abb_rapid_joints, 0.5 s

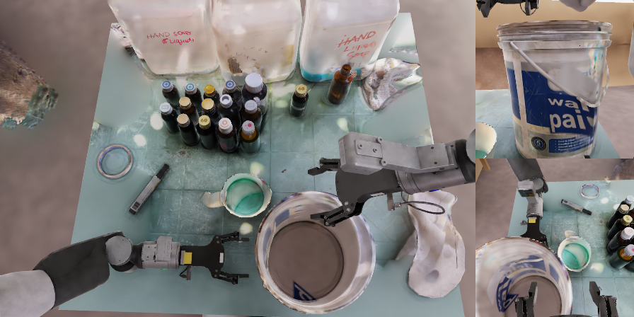R joints 57 74 -55 -123 52 35 57, 299 -81 276, -3 74 -67, 100 0 -4, 70. L joints -35 62 98 -93 -41 -45 -32, 211 58 58, 0 -99 -14, -100 0 0, 68. Camera 149 7 853, 35 8 -94, 2 -100 -8
T_ROB_R: MoveAbsJ [57.4,74.4,-55.4,-122.8,52.1,35.2,57.3], vmax, fine, tool0;
T_ROB_R: g_MoveTo 69.8;
T_ROB_L: MoveAbsJ [-34.8,62.3,98.1,-92.9,-41.1,-44.7,-32.2], vmax, fine, tool0;
T_ROB_L: g_MoveTo 68.3;

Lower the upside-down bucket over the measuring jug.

T_ROB_R: MoveAbsJ [54.5,83.6,-54.2,-123.6,57.3,25.0,58.8], vmax, fine, tool0;
T_ROB_R: g_MoveTo 69.9;
T_ROB_L: g_MoveTo 68.9;
